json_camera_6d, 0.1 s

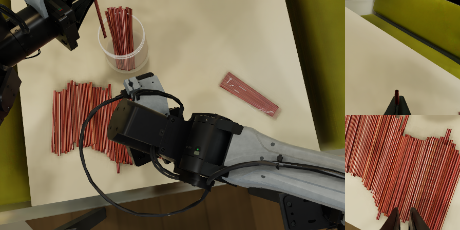R -59 28 640, -42 -7 90, 86 -35 37, 11. L -128 -196 557, 69 -62 36, 72 60 -35, 1. Camera 729, 0 -16 -99
{"right": {"position": [-0.059, 0.028, 0.640], "rotation": [-0.294, -0.933, -0.206, 0.858, -0.353, 0.373], "gripper": 0.011}, "left": {"position": [-0.128, -0.196, 0.557], "rotation": [-0.005, -0.500, -0.866, 0.719, 0.600, -0.351], "gripper": 0.001}}

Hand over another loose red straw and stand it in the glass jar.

{"right": {"position": [-0.033, 0.066, 0.669], "rotation": [-0.170, -0.981, 0.094, 0.982, -0.161, 0.097], "gripper": 0.011}, "left": {"position": [-0.126, -0.198, 0.548], "rotation": [0.013, -0.442, -0.897, 0.686, 0.657, -0.314], "gripper": 0.000}}
